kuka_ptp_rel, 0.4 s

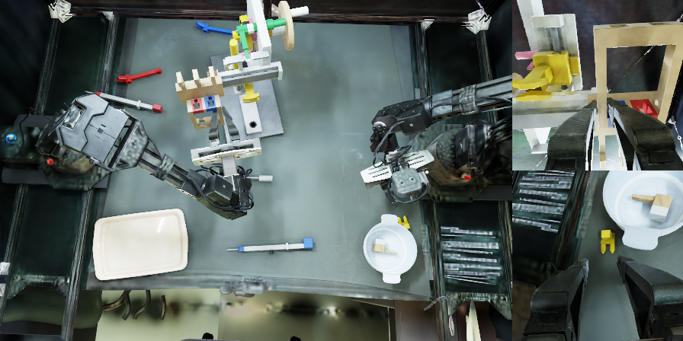R joints -6 -8 55 36 77 -126, -111 -334 78, -61 -40 -68, -29 91 -28, 29. L joints -20 36 5 65 114 43, 58 95 166, 97 22 0, -22 97 0, 9. Camera -303 -5 972, 27 2 -96, 4 -100 -1

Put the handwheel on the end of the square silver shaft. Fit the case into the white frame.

R: GRIP(29.7)
L: PTP_REL {A1 1.87, A2 3.45, A3 -6.91, A4 2.86, A5 0.00, A6 4.13}
L: GRIP(0.0)
